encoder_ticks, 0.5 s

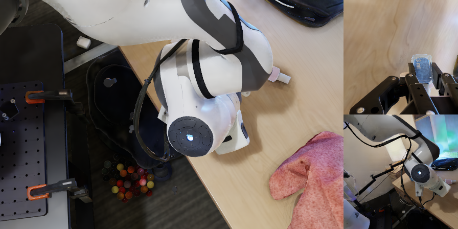R joints 5 30 -6 -126 97 146 -57, 577 60 54, 38 52 -77, 40 66 64, 28. Camera 395 -275 926, 4 31 -95, 99 -13 0
2111,2389,1978,612,3148,3712,1399,28

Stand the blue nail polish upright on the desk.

2106,2421,1943,637,3242,3675,626,0
